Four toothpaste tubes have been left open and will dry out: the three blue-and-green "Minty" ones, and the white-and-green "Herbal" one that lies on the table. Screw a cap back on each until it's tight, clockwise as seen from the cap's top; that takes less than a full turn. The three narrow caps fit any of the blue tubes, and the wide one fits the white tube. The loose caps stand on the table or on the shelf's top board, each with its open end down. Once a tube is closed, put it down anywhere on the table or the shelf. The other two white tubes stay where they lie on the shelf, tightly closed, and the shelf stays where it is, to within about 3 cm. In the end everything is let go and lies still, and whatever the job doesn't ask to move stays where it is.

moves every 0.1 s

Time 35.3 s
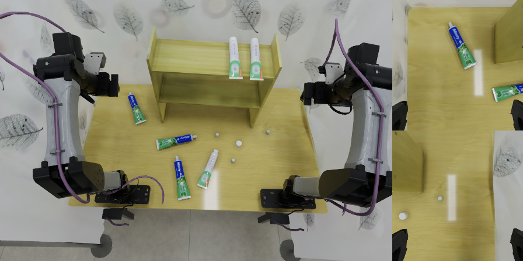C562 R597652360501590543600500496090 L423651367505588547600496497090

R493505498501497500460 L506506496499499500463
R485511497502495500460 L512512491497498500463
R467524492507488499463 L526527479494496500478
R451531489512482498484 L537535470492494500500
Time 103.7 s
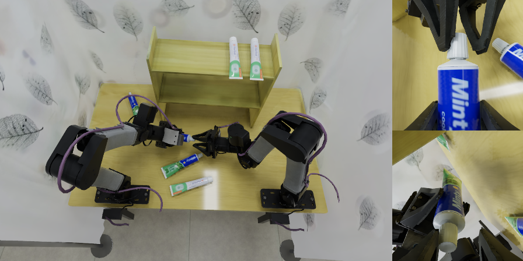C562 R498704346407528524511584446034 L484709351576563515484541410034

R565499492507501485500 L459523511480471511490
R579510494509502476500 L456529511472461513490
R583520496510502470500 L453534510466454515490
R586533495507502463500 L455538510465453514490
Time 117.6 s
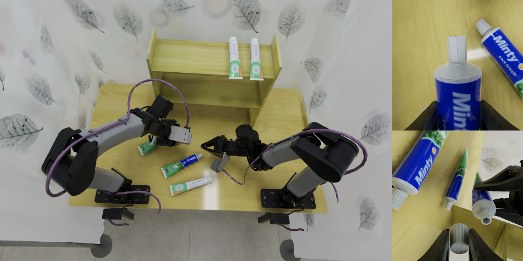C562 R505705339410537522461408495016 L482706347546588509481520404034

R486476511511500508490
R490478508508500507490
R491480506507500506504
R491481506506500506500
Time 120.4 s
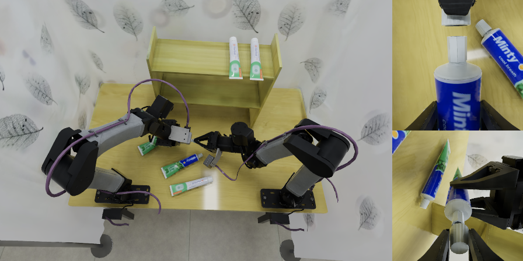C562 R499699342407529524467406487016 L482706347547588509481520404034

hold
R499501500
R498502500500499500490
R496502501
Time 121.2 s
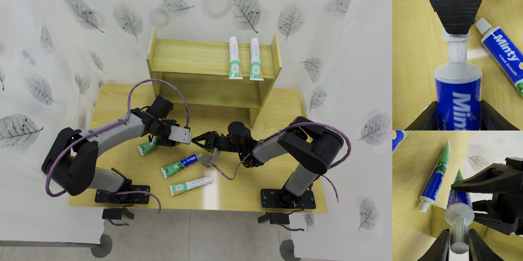C562 R496701343407529523467406487016 L482706347546588510481520404034

R491502502
R490503502500501500504
R489503503
R492502502
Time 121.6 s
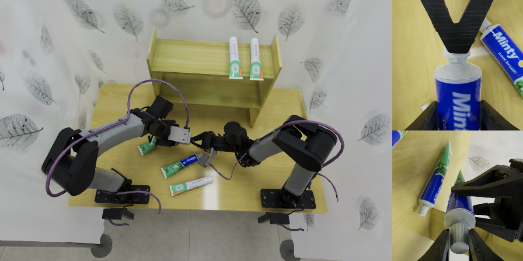C562 R493702343407530523467407487016 L481707347545589510482519404034

R495500502500501501490 L502498500
R497498501 L505496501
R497498501500501502504 L505496501
R497497501493503503500 L505496501
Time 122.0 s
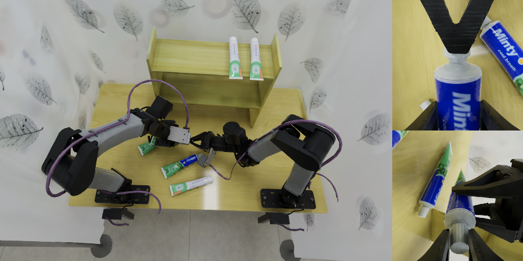C562 R493702343407530523467407487016 L480707347544589510482519403034

R497497501485505505500 L505496501
R498498501472509508490 L505496500
R498498501462513511490 L505496500
R498497501454515513504 L505497500
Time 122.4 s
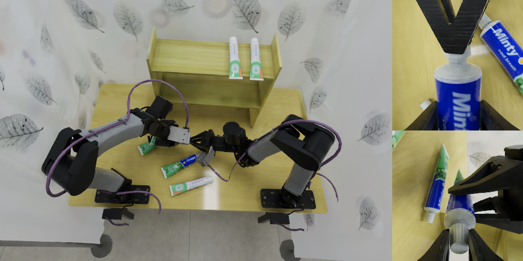C562 R493702343407530523473405513016 L480707347544589510482519403034

R498498501451516514500 L505497500
R498497501449517514500 L505497500
R498498501448517514490 L505497500
R498498501447517514490 L504497500
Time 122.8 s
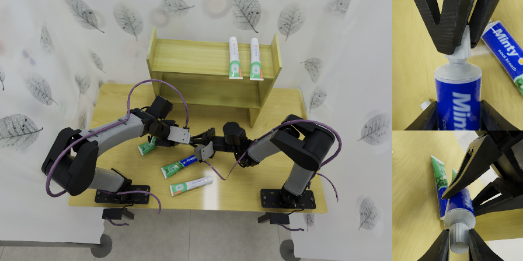C562 R493702343408530524489419558016 L480707347544589510482519403034

R498498501446517514504 L504497500
R498498501446517514500 L504497500
R498498501446517514500 L504497500
R498498501446517514490 L504497501
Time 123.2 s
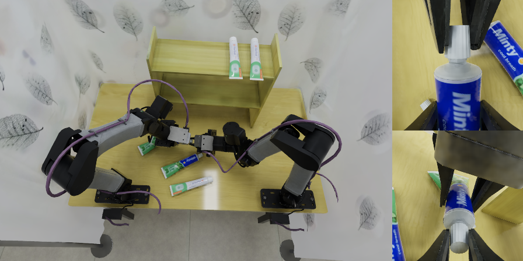C562 R492702343408530524510457590016 L480707347544589510482519403034

R498498501446517514490 L504497501
R498498500446517514504 L504497500
R499498500446517514500 L503498501
R499498500446517514500 L503498501
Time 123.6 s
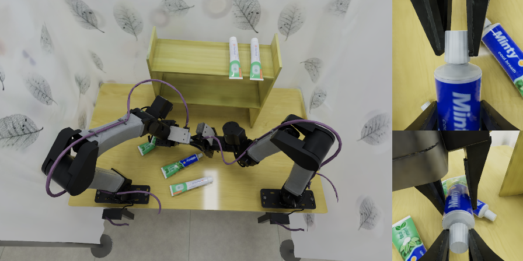C562 R492701343408531524528507596016 L481707347545589509482519404034

R499498500446517514490 L502498501
R499498500446516514490 L502498501
R499498500446516514504 L502498501
R499498500446516514500 L502498501
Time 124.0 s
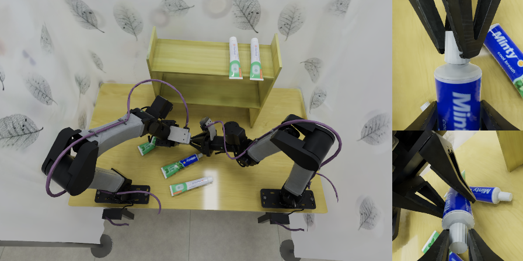C562 R492701343408532524538555574016 L481707347545589509482519403034

R500498501446517514490 L502498501
R500498500446517514490 L502498502
R501497501446517514504 L502498502
R501497501446517514500 L502498502
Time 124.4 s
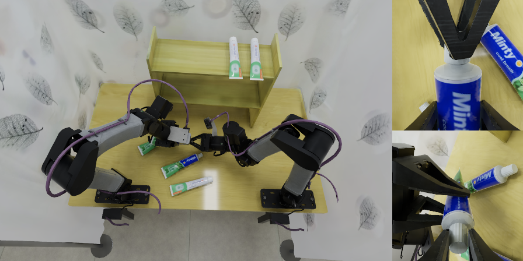C562 R492701343408532522538587532016 L481707346545589508482518403034

R502497501446517514490 L502498503
R503497501445518514490 L502498503
R503497501444518514504 L502498504
R503497502446518514500 L501498504
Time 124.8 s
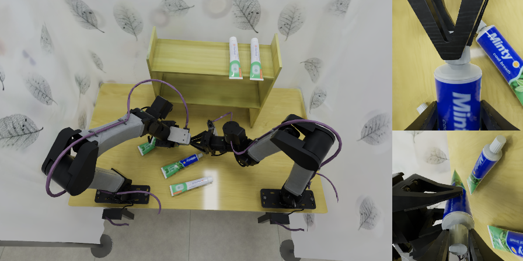C562 R492701343407532520529594485016 L481707346546589507482517403034

R503497502448518513490 L502498505
R503497502462513510490 L502498506
R503497502476509507504 L501498506
R503496502485506504500 L501498506503500500490
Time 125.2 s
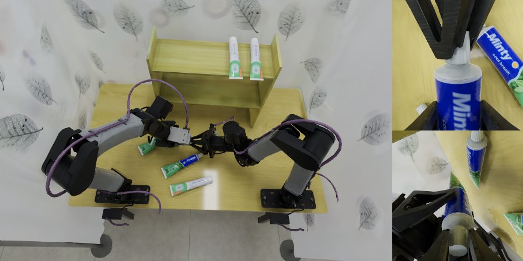C562 R492701344407532520520587454015 L481707345546589507482517403034

R502496501489505503500 L501498506503500500490
R502496501492504503500 L501498506503500500490
R502496502493503502500 L501498506503500500490
R503496502494503502500 L501498506503500500490
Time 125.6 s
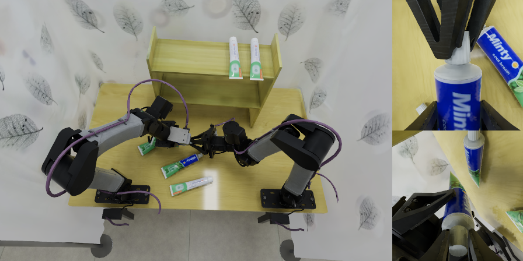C562 R492701344407532520519585450015 L481707345546589507482517403034

R503496502495503502500 L501498506503500500490
R502496501495503502500 L501498506503500500490
R502496501495503502500 L501498506503500500490
R502496501496502502500 L501498506503500500490
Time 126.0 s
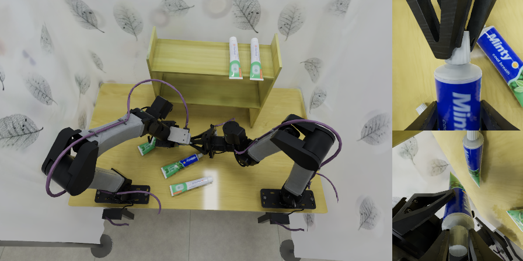C562 R492701344407532520518584449015 L481707345546589507482517403034

R503496502497502501500 L501498506503500500490
R502497501498502501500 L501498506503500500490
R501498500 L501499505
L499500504
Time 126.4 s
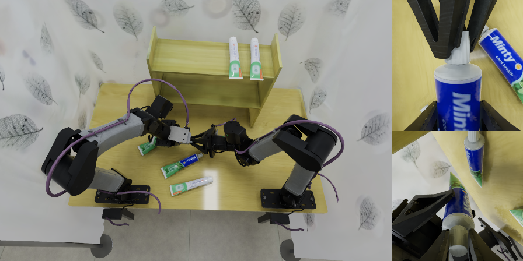C562 R493700344408532521516583446016 L482706346547588508481519403034

L499501502
L498501502
L498501502
L498501502
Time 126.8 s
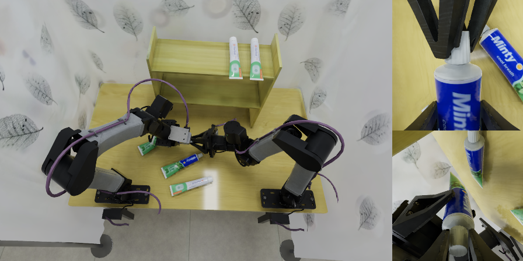C562 R493700344408532522515582445016 L482706347547588508481519404034

L498501501
L498501501
L498502501
L498502500
L498502500
L498501500
R500500499501499500519 L498502500
R500500499500499500519 L498501500
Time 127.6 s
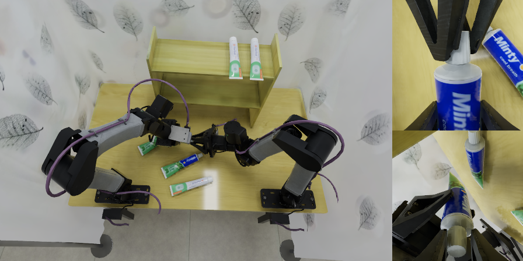C562 R493700345408532523515582445027 L483705348548587511481522404034

R502499498501499500514 L497502499
R505498497 L490507493496499504490
R512496495501499500516 L482509495496498504490
R519494494501499500515 L474512498496498505490
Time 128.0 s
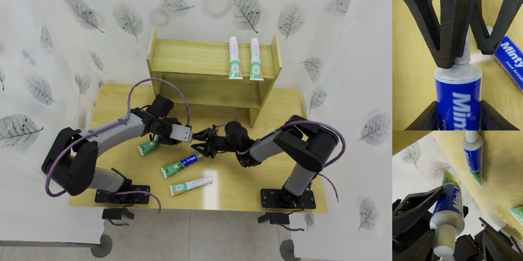C562 R495700343408532522515582445045 L483704349550586512481524405034

R529489492501499500509 L452517504495495507490
R537487493 L433522507495491509490
R533492493 L419528508491490512490
R525497493 L416530505488492513490
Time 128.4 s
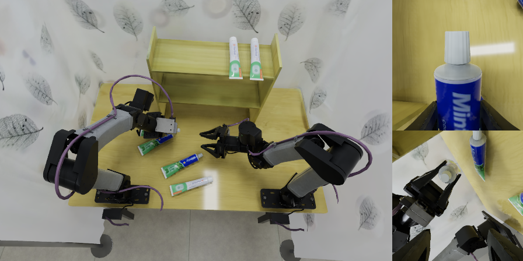C562 R504694342407528523512583446049 L465707358544588519494524403034

R513504494500498497500 L418530505486494513490
R508508495499498496500 L421528506485495512490
R505507497499499497500 L431527508484496511490
R505505499 L439528507482497512490
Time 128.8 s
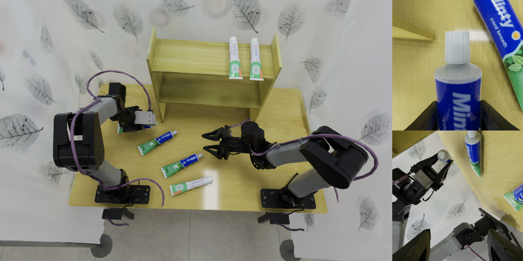C562 R506695340407530521514583445049 L441714368534592517504517402034

R505503500 L457533500480498512490
R505503500 L470536493479498512490
R504503500 L483532481481499509490
R502502500 L489526476484500506490
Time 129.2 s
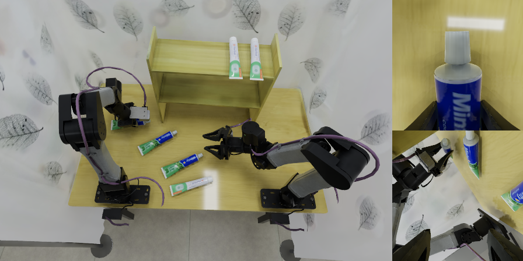C562 R507695340407531521515582446049 L433722375526596510506508401034

L492517474487500504490
L493512475489500504490
L494510475489500503490
L495510474488500503490
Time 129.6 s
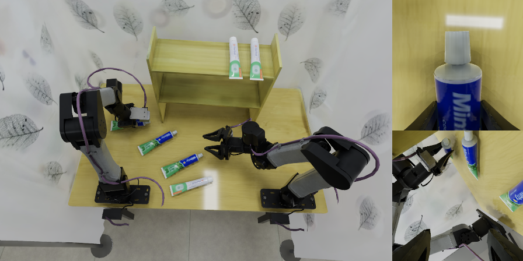C562 R507696340407532521516582446049 L432723375526596509506508400034

L495510474488500503490
L495510474488500503490
L496509475489500502490
L498507477490500501490
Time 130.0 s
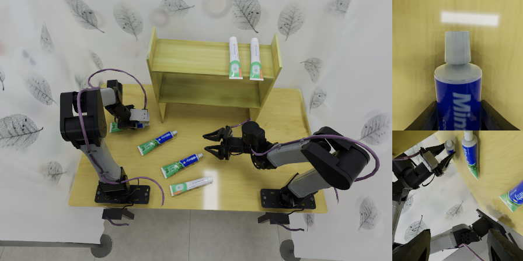C562 R507696340407532521516582446049 L431725372523597505506503400034

L499505482493500501490
L500503488495500500490
L500501494
hold
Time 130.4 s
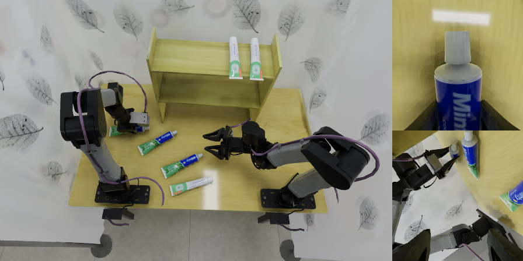C562 R507696340407532521516582446049 L431726368523597499505498400034

hold
hold
hold
L500500501501500500530
